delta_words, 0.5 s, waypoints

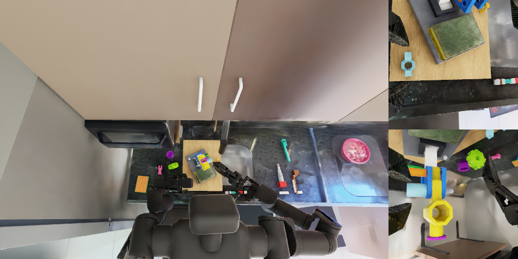R 126 1169 275, -76 17 62, -10 -98 15, 36. L -32 1265 175, 44 89 11, 1 11 -99, 58. Camera 1347, 1 92 39, 100 -1 0

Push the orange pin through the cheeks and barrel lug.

R right 0 open 1 L left 14 down 2 away 4 tipnear 7 ccw 2 tipleft 1 open 1
